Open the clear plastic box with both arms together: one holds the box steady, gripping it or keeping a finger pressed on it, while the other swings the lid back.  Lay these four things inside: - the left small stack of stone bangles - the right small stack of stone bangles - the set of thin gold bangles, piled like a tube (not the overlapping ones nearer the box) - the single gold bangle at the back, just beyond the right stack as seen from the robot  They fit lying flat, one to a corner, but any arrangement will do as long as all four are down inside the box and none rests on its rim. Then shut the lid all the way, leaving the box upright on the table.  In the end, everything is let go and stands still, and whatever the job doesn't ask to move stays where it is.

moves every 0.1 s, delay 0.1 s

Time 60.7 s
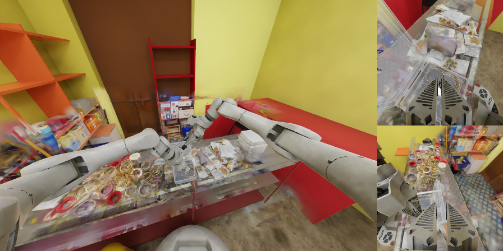C533 R493625387441581501494494600031e578566310 L499661362535589529563500423009e404559297 E500533

L499501499500500500495
L500501499500500500495e500496502
Le500496503
hold
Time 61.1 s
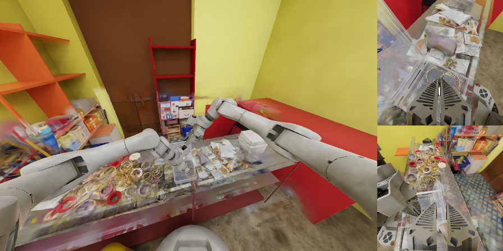C533 R493625387441581501494494600031e578566310 L499661362535589529563500423005e404559297 E500533

hold
L499500500499500500509
L500497499499500500490
L500493498
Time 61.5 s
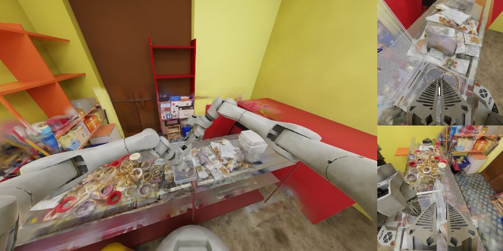C533 R493625387441581501494494600031e578566310 L499661361535589528563500423005e404558298 E500533

L500494496
L501497493
L501501492e497493501
L500504492e498492502
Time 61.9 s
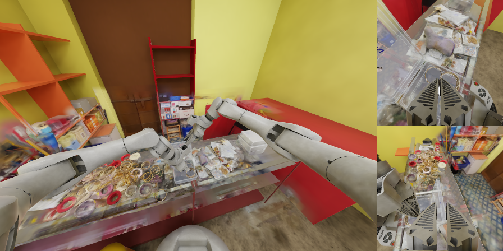C533 R493625387441581501494494600031e578566310 L499660359535590528563499422005e403557297 E500533

L500500502
L501502504
L501502503
L501501503
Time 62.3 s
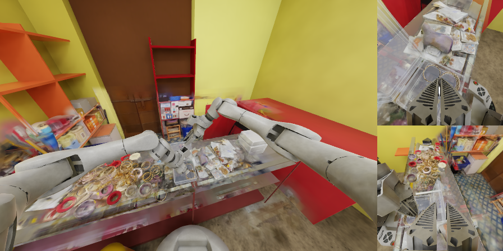C533 R493625387441581501494494600031e578566310 L499662357535590528563499423005e403556298 E500533

L501500502501500500514
L501500502501500500510
L501500502501500500509
hold
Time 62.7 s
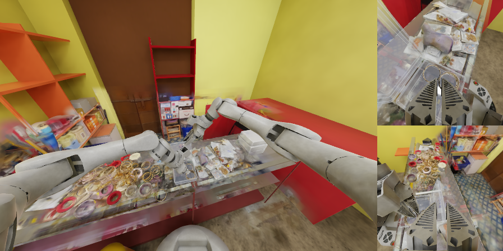C533 R493625387441581501494494600031e578566310 L499662358535589528563500423013e403556298 E500533

hold
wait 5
L500490500
L499480500
L487471502499499500500
